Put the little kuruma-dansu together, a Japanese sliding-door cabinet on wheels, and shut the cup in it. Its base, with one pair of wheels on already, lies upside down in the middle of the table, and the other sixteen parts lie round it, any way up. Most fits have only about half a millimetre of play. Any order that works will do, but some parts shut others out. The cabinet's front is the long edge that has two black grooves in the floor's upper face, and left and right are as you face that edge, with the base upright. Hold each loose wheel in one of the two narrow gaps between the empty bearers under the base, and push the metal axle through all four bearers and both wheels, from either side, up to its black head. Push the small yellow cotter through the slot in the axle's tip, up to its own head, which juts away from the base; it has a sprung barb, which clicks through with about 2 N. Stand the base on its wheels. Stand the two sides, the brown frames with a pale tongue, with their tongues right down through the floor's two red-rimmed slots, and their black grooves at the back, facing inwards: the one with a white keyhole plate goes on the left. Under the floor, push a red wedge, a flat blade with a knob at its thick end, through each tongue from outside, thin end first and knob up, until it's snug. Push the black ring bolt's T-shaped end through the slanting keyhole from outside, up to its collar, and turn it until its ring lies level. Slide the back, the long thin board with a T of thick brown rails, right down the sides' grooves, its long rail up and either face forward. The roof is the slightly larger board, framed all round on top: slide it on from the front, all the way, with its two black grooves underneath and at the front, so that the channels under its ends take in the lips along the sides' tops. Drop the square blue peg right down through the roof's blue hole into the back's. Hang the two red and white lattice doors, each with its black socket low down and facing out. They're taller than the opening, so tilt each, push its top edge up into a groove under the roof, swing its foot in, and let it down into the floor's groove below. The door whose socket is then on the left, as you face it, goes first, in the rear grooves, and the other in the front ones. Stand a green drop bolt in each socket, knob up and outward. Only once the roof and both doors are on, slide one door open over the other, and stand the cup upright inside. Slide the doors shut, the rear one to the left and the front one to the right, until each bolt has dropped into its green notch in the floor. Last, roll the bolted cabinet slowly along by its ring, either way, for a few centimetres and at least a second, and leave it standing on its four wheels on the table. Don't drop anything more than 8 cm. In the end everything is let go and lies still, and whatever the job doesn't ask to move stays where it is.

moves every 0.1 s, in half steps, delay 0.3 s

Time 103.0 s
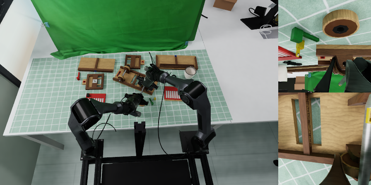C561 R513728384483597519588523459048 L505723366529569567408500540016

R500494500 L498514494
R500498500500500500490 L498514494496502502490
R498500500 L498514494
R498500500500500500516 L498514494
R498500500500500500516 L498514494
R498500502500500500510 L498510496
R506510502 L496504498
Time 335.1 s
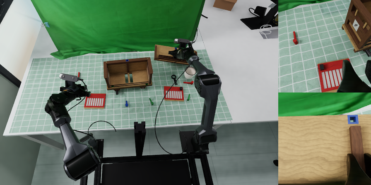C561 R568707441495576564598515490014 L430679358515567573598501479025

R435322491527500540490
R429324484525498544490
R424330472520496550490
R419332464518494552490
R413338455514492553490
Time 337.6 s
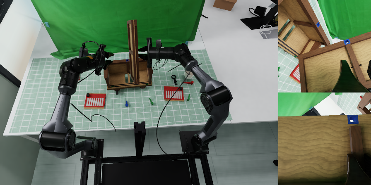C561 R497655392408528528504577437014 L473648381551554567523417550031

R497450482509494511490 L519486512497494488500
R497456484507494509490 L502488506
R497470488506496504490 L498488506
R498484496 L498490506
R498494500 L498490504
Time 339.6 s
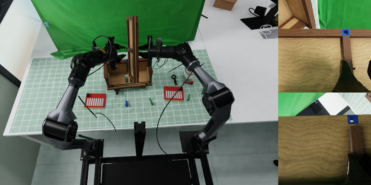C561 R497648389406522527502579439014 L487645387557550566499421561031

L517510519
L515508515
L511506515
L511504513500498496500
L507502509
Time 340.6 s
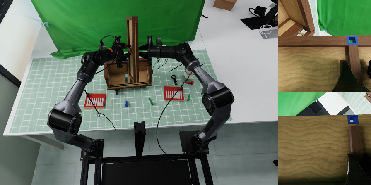C561 R497648389406523527502579439014 L492650394556549566499420560031

hold
hold
L502496500
hold
hold
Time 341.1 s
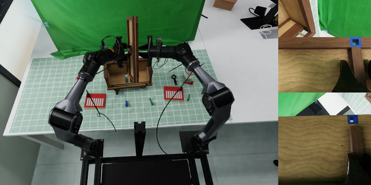C561 R497648389406523527502579439014 L493651395556550566499421561031

hold
hold
hold
L500500500500500500468
L500500500500500500468
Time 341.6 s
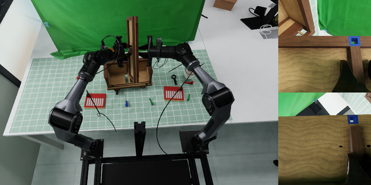C561 R497648389406523527502579439014 L493651395557549566498421561031

L500500500500500500483
L498500500502500500486
L498500500502500500486
L500500500502500500486
hold
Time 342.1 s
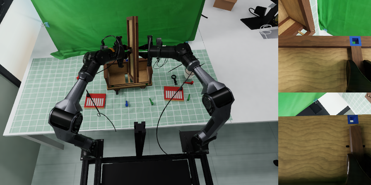C561 R497648389406523527502579439014 L493651395557549566498421561014

hold
hold
hold
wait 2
R500498498500500502514
R500498498500500502512
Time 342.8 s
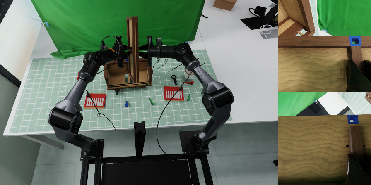C561 R497648390406523527502579439014 L493651395556549566498421561014

R500500498500500500509
L500492500
L500492500
L500492500
L500492500
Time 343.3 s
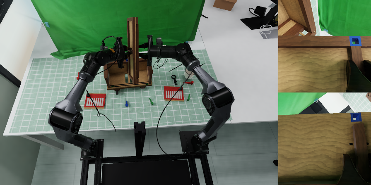C561 R497647390406522527501579439025 L493652395556550566499420560014

L500492500
L500494500
L500496500
R500504500
R500504500
R500504500
R500504500
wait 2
R518498495
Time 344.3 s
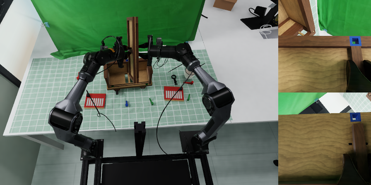C561 R497647389406522527501579439025 L493652395556549566498420561014

R537494489
R547492484
R549490488
R541494491
R526498496
R522498498
R522498498
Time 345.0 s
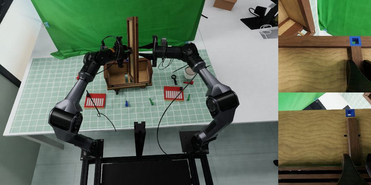C561 R503645387406522527502580440025 L493652395556549566498420560014

R522498498
R522498498
R522500498
R522500498
R518500499
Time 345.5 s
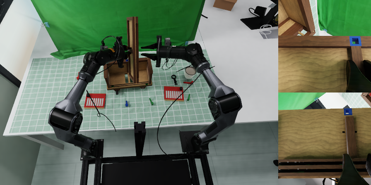C561 R508644385406522526502580440025 L493652395556549566498420560014

R512500501
R508500501
R506502502
R506502502
R504502502
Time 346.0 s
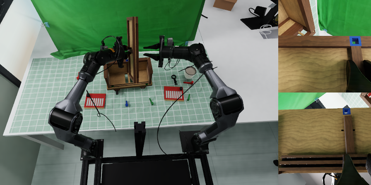C561 R510644385406522526502580440025 L493652395556549566498420560014

hold
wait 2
R519526514501508488500 L510518479502510520490
R536552525502516476500 L521536456505520539490
R559580541505524462491 L525556440506528555490
R574596554508532454491 L517568433505532565490
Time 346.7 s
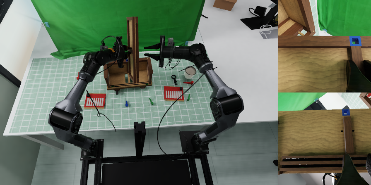C561 R511644385406523527502579439025 L493652395556550566499420560014

R590600559512534449489 L507572438505532569490
R598598560516536447493 L498574444507530569490
R606590556518534445494 L492570449507530569490
R610582555522532444500 L485570455509528571490
R618570553527528440493 L479564460509528571490
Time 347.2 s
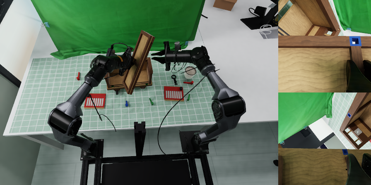C561 R523662391421546540516579441012 L498662383547567558540425553014

R624562552529526438500 L475562466511526571490
R627548548533522434500 L472556474511526569490
R627536544535518435500 L471552480511524567490
R621520539537514433500 L471546488511522565490
R615508537539510433500 L473542492513520563490
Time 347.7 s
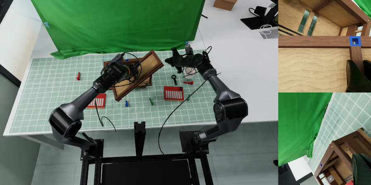C561 R546679400453565560539576448000 L496674374525579555579450536014

R598492534543502437500 L474538496514518557490
R580482530543494439500 L476536500514516553490
R548474522545480441500 L477540506512514547490
R523472516542470445500 L479546510511510541490
R503470510542462445500 L481536509506506529490
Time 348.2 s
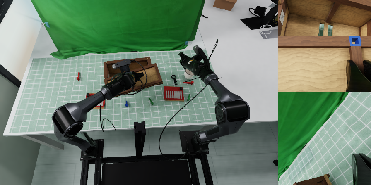C561 R571686406490562577572559462000 L493680371503579562597483517014

R494470506542462447500 L485522507503502518490
R478472496542458447500 L492510503501502510490
R469474492540456449500 L492508503501500508490
R450486478533450458500 L492508503501500508490
R430496467527442462500 L492508503501500508490
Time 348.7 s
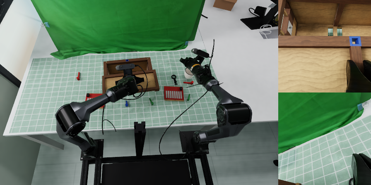C561 R575684407491547588593535491000 L491685372495576564599496512014

R412514447521432467500 L494508502502500506490
R405526432514428473500 L496508500
R404534416508428479500 L496504500
R405538406506430480500
R420534414503440486500
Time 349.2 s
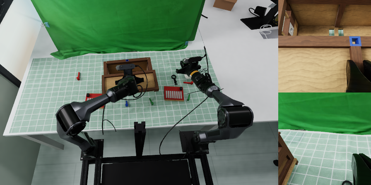C561 R565686400470538588595505531000 L490686372494576565599499512014

R438528425501450490500
R460514453500468496500
R476502474500482500500
R485494489500492504500
R488494493500494506500
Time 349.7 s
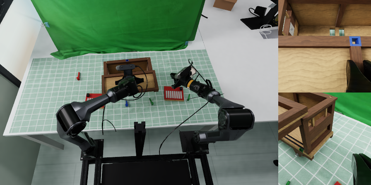C561 R550694383442543569573491567000 L490686372493575565599499512014

R488494495502496506500
R490494495502496504500
R492496495
R494496498
R496498498
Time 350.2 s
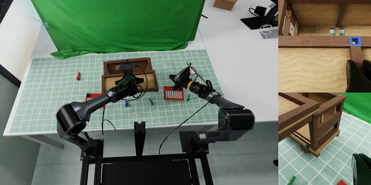C561 R549694382440543568572492569000 L490686372493575565599499512014

hold
hold
hold
hold
L500504502
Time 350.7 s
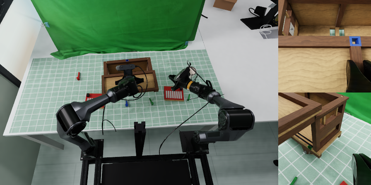C561 R549694382439542567571492570000 L490686372493575565599499512014

L500508506
L499510508
L503512510
L505512512
L505512512
L505510510
L506506506
L506502504
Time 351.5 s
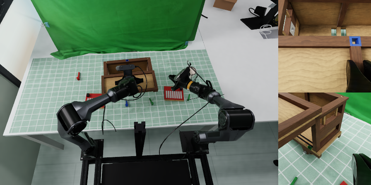C561 R549694382439542567572492569000 L489688373492576565599500512014

L506502504
L506502504
L506502504
L506502504
L504502502
hold
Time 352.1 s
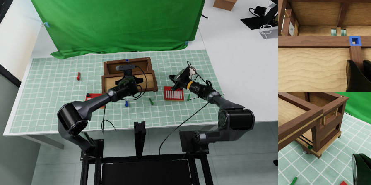C561 R549694382439542567572492569000 L490689374493576565599500512014

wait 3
L500500502
L500500506
L497500508
L499498508
L499498508
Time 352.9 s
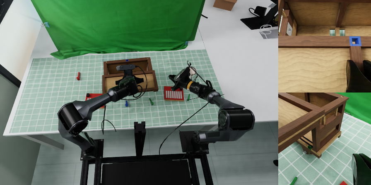C561 R549694382439542567572492569000 L490689375493576565599499511014

L501498510
L503498512
L503498512
L503498512
L503498512
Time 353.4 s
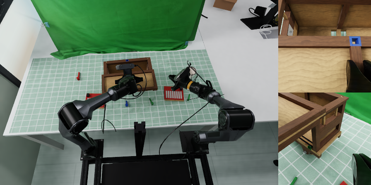C561 R549694382439542567572492569000 L489689376493575565599499512014

L501498508
hold
hold
hold
hold
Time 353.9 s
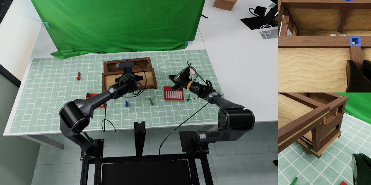C561 R549694382439542567572492569000 L489689379493575566599499512014

hold
hold
hold
hold
hold
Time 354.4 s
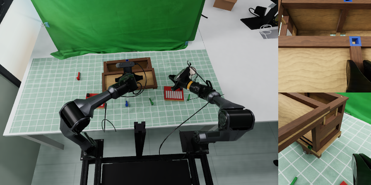C561 R549694382439542567572492569000 L489689379493575565599499511014

L500500506
L499500512
L497500518
L496500520
L498500522
L500500522
L500500532
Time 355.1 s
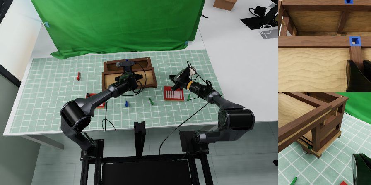C561 R549694382439542567572492569000 L489689381493576565599499512014

L499500540
L496500546
L496500546
L498500546
L498500546
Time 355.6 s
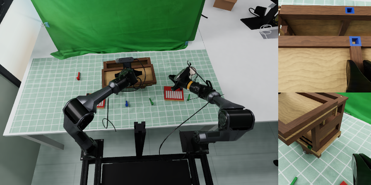C561 R549694382439542567572492569000 L488689388492576565599499512014

L500500532
L500500528
L500500526
L500500528
L500500520
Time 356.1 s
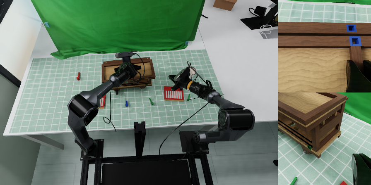C561 R549694382439542567572492569000 L487689395492576565599499512014

L501500516
L501500514
L501500514
L501500514
L501500514
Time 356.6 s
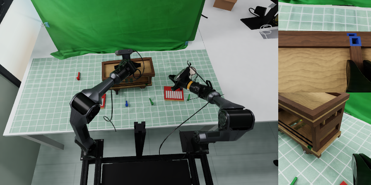C561 R549694382439542567572492569000 L487689399493576564599499512014

L501500514
L501500512
L501500512
L501500510
L501500508
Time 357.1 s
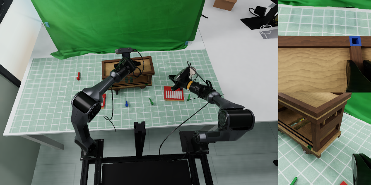C561 R549694382439542567572492569000 L487689402493576564599499512014

L500500506
L500500504
L500500506
L500500506
L500500504
L502500504
L502502504
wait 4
L502500502502500500514
L502500502502500500512
L500502500500500500509
L497506492
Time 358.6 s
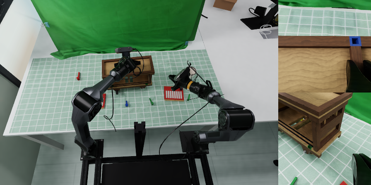C561 R549694382439542567572492569000 L487689403493576564599499512015

L497506490
L497506490
L497506492
L496506494
L498504496
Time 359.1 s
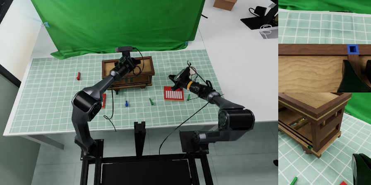C561 R549694382439542567572492569000 L487688404495575566599497511025

L500502496
hold
hold
hold
hold
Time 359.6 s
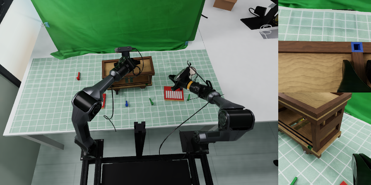C561 R549694382439542567572492569000 L486689404493576565599499512025

L502478480
L503454462
L507438438501514510500
L510430423503526518500
L508442418504542530506
L504460420505550539506
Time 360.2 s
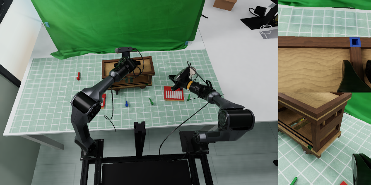C561 R549694382439542567572492569000 L487684399493576564599501510025

L502476428507556545505
L499482434506556547500
L501494440506556549500
L502504446506556549500
L504516450504554550506
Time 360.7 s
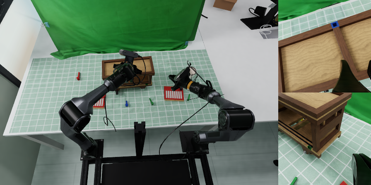C561 R549694382439542567572492569000 L489676383498574567594524476032

L506524454504554550506
L507528458502554550505
L507530460502554548500
L509534461502556548500
L509536463502556548500
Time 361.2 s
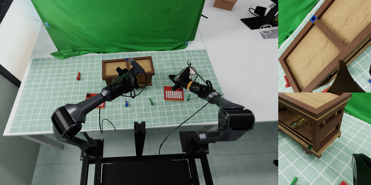C561 R549694382439542567572492569000 L490680372499574567568550446038

L509536463502556548500
L509538465502556548500
L507538464502556548500
L507540464500556546500
L505540466500556546500
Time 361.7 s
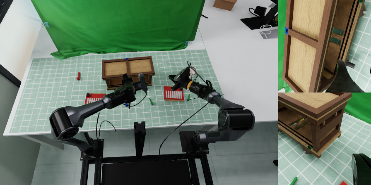C561 R549694382439542567572492569000 L490689363497576565523564427039

L505542466500556546500
L503542466500556548500
L501542466500556548500
L498544468500556548500
L496548468500556548500
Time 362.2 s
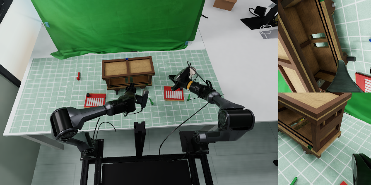C561 R549694382439542567572492569000 L490698355496577564472561426039

L494550469500558548500
L492550469500558550500
L490550471498558550500
L488550473498558550500
L488550477498556548500
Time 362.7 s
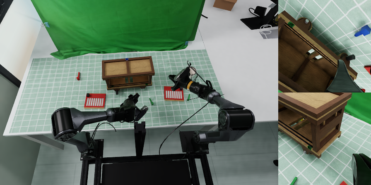C561 R549694382439542567572492569000 L489708348495576564425540447039

L486552479498556548500
L485554489499550542500
L484556499499544536500
L492540501498530522500
L498522502499516512500
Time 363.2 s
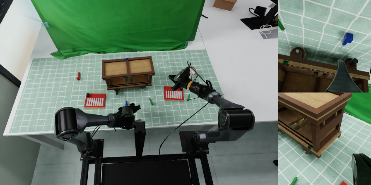C561 R549694382439542567572492569000 L486716343494576564404513476039

L500510502500508504500
L498506502
L498506502
L496506500
L496504500
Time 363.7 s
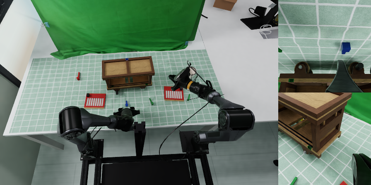C561 R549694382439542567572492569000 L485721343495576564400501491039

hold
hold
hold
hold
L499514512
